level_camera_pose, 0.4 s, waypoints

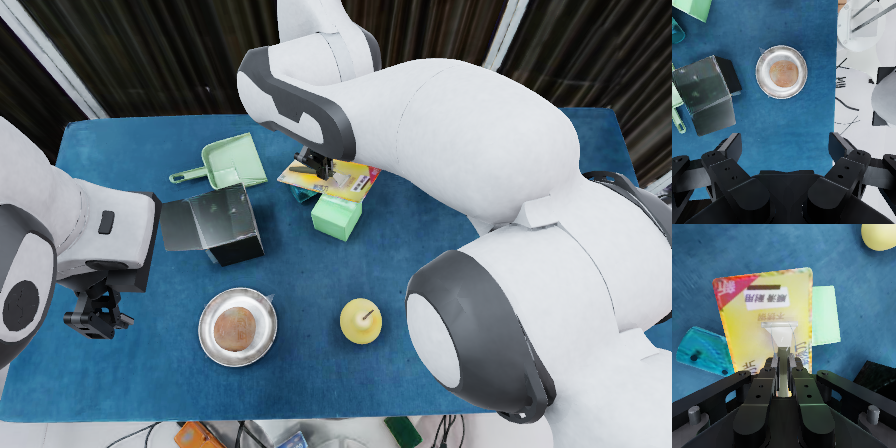R -34 757 421, 4 96 -29, -56 -22 -80, 7. L -256 552 153, 1 100 -1, -3 -1 -100, 85. Camera 851, -2 92 38, 100 2 0
R492689355504596471444478420007 L436638288501600499497499400085

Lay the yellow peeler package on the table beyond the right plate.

R492684355504596471444478420000
